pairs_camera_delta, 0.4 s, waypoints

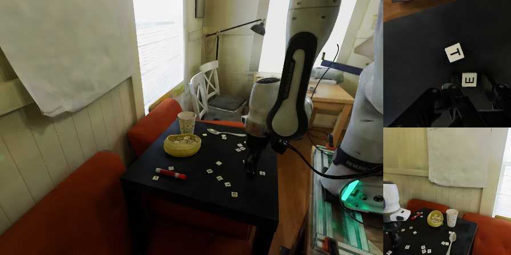R 226 163 779, 0 88 47, -56 39 -73, 34. Camera 520, 1 -88 -47

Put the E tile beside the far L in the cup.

position x=+0 y=-1 z=-1 rotation rx=-0.1 ry=+0.1 rz=-0.1 grip=-4
